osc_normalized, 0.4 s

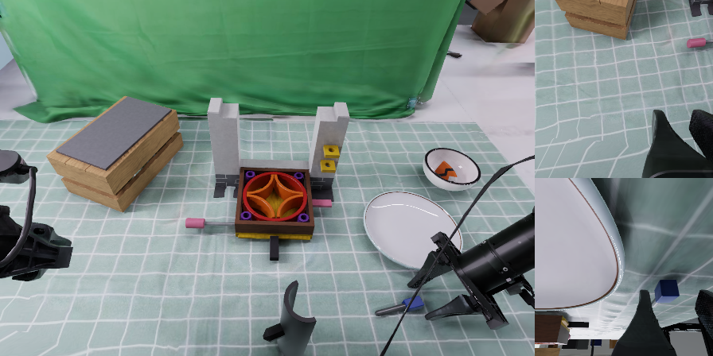R 221 -234 28, -14 57 -81, -98 -22 1, 45. L 207 278 184, 52 -6 -85, -12 -99 -1, 27. Camera 12 29 517, 69 -2 -73, 1 -100 3

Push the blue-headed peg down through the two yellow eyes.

[-0.007, 0.033, -0.058, 0.005, 0.003, 0.000, 0.07, 0.000, 0.000, 0.000, 0.000, 0.000, 0.000, 0.47]
